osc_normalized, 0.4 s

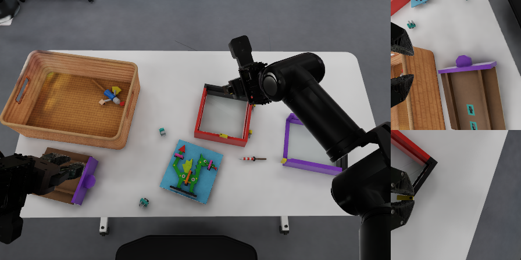R 640 -127 68, 48 17 -86, 38 -92 4, 8. L 347 297 161, 47 -16 -87, 34 94 0, 31. Camera 146 -6 872, 39 -1 -92, 2 -100 2

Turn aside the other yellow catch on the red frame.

[-0.004, 0.008, -0.001, 0.011, -0.005, -0.424, 1.00, 0.000, 0.000, 0.000, 0.000, 0.000, 0.000, 0.35]
